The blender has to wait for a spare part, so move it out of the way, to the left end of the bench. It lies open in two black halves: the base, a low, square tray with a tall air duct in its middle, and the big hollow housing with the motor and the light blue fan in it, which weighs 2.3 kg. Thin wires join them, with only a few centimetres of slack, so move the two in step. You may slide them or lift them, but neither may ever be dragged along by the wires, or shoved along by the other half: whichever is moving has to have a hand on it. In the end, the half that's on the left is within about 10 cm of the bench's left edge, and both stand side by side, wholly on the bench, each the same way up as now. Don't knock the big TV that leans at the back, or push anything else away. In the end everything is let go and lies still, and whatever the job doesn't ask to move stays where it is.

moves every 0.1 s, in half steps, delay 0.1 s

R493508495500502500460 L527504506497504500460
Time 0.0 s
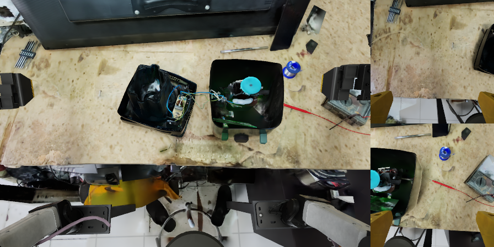C571 R592605314494587550600502508094 L411609310496584554600501507094

R486514491503504500460 L552506513493506498460
R474524486506508500476 L594512523489510497481
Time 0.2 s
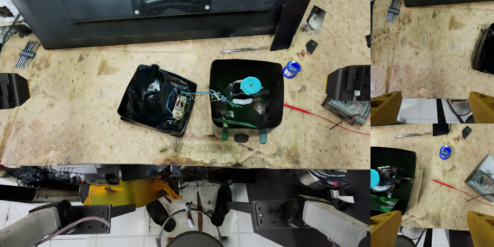C571 R591607314493587549600503509055 L416610310498585553600500503055

R468524480508512500494 L615514531487510498500
R466530477508514500500 L623514535487510498500
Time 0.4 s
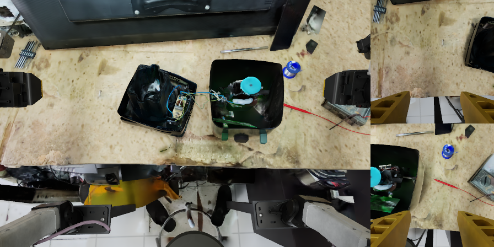C571 R588610312493586550600503509049 L427612312503587549600499496054

R470532479508518500500 L623516535487506498500
R471536480507520502500 L621518536487504498500
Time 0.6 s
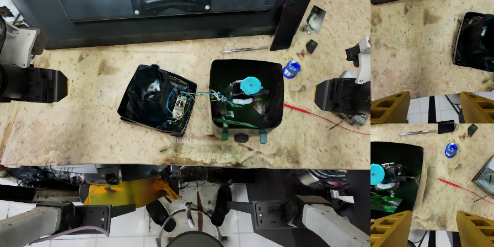C571 R583614310495585553600502507049 L442614315507590543599498489054

R474538483507522502500 L624522536486506496500
R475538485508522500500 L623526537488506495500
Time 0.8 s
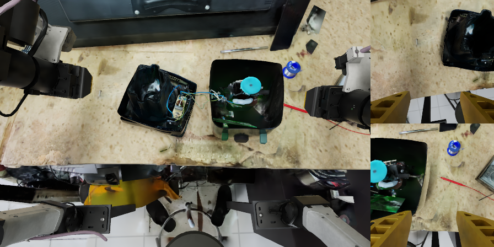C571 R581616309495584554600502505049 L450616317509592539599496486054

R477538486508522500500 L626532538488508495500
R481540491510524502500 L624540536486510496500
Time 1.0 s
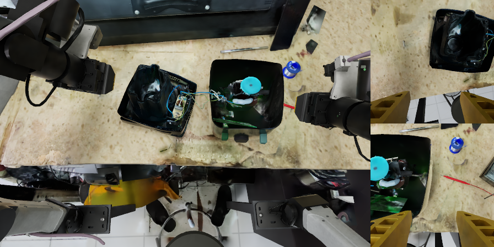C571 R578620307497584555600502503049 L461619320511593535598495483054

R482542495510524502500 L624546536486510496500
R486542499508524500500 L615556531486512494500
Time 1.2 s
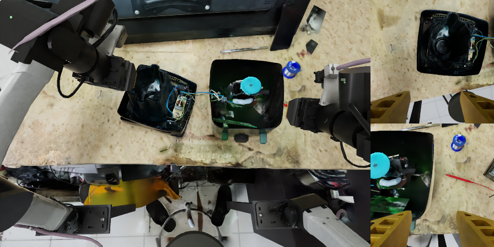C571 R575624306498582557600502500049 L472624324512594531598494479054

R490540504508522500500 L606564528486512494500
R498532510510520499500 L584562524490512492500
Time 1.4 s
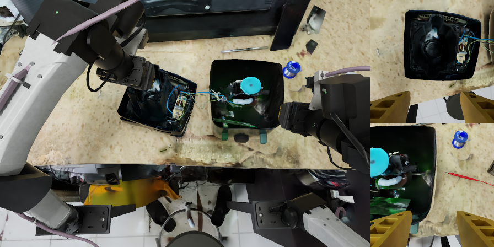C571 R573629306501582558600502495049 L481632326513596525597493476054

R502526514510518499500 L568560522490510492500
R506514513508516500500 L542546511493508493500
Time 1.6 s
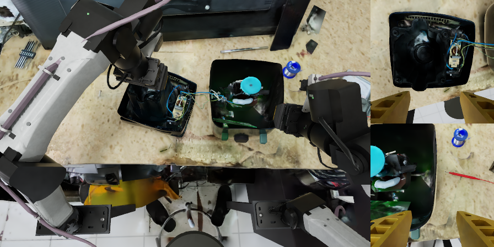C571 R573631307503581559600502493049 L485635327514596524596492474054

R507508510506512500500 L529536506495508494500
R505502509506508500500 L519522497496506496500
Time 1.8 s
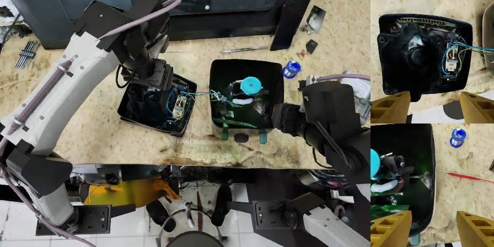C571 R573633308504580560599502490049 L488637329516596523596490474054

R503500506504506499500 L513520494493506498500
R504500504 L510518493494506500500
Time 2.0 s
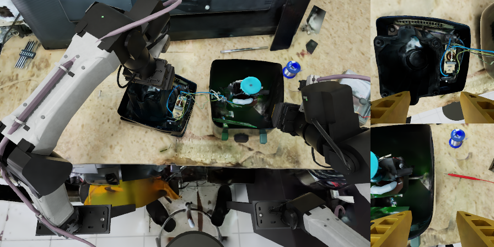C571 R573633308504580560599502490049 L488638329517596523596489474054

R503498503 L510516493494506500500
R501498504 L509514495496506501500
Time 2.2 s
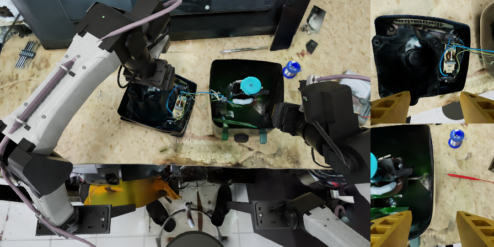C571 R573633308505580560599502489049 L488638329517596522596489473054

R501498504 L509514495497506500500
L509512495
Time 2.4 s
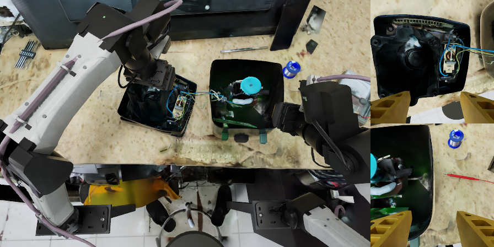C571 R573632308505579561599502488049 L488639329517596522596489473054

L504508496
L503504497
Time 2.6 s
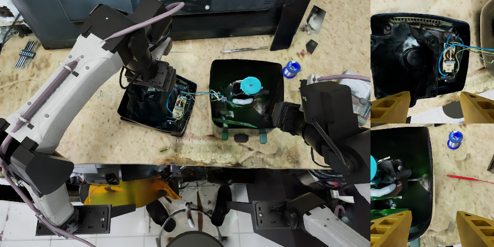C571 R574632308506579561599502488049 L489640328518596521595489471054

hold
hold
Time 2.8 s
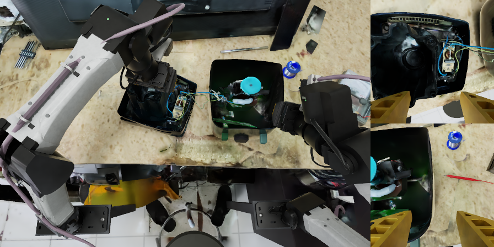C571 R574632308506579561599502487049 L489640328518596521595489471054

hold
hold
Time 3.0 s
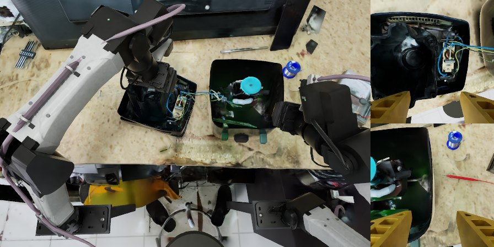C571 R574632308506579561599502487049 L489640328518596520595489471054

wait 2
R500514508 L503510503
R499526517 L507524505
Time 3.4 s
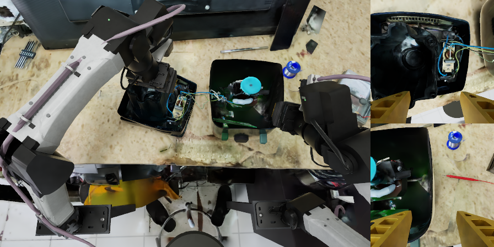C571 R573633310506578562599503487049 L490642329518596521595489471054

R503542527 L510540505
R505550533 L510550505
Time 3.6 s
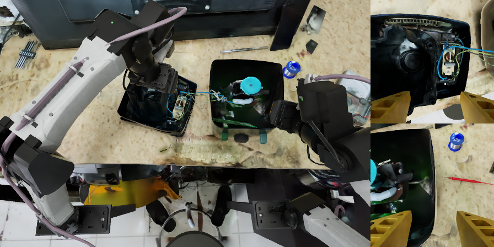C571 R572636312506578563599503487049 L491644329518596521595489470054

R510556534 L508556506
R511556533494496500500 L507558505
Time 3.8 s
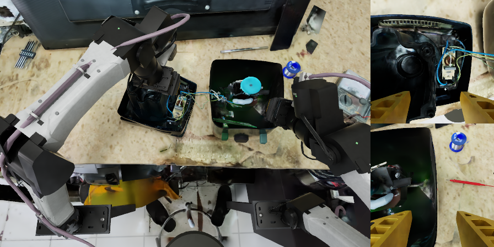C571 R573640315507578563599503486049 L492649330519596522595488470054

R510550529494494500500 L505554506
R507544526494494500500 L506550503494496503500
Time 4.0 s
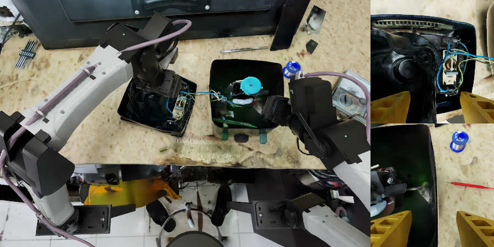C571 R574645318507578562599503486049 L493653330519596522595488469054

R505534520496494501491 L503544503494496503486
R505528517496496501491 L503540503496496501486
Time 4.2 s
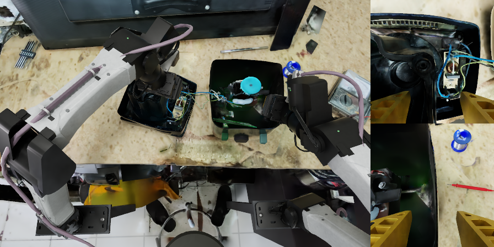C571 R574648320506578562599502487045 L493656331519596521595489470047

R505520509 L501530501496496501494
R504516507 L500522500496496501500
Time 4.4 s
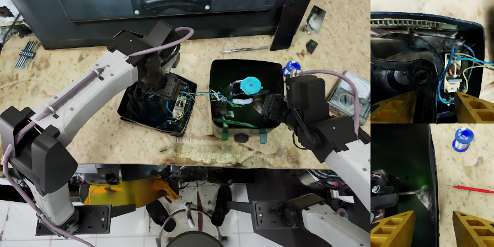C571 R574650322506579562599502487041 L493659331518596521595489470041

R506510503 L500516500
R506506503 L500512500
